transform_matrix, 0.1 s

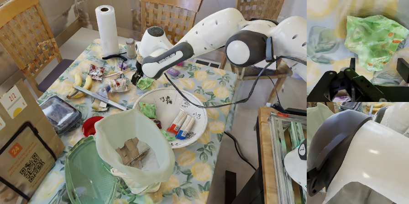R 706 -403 21, 28 -11 -95, 27 96 -3, 70. Camera 441 465 902, 13 -63 -76, -98 -21 0
matrix: -0.922 0.268 0.280 0.706 0.248 0.963 -0.106 -0.403 -0.298 -0.028 -0.954 0.021; gripper: 0.070

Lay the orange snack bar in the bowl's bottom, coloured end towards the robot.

matrix: -0.917 0.285 0.277 0.690 0.266 0.958 -0.103 -0.396 -0.295 -0.021 -0.955 0.068
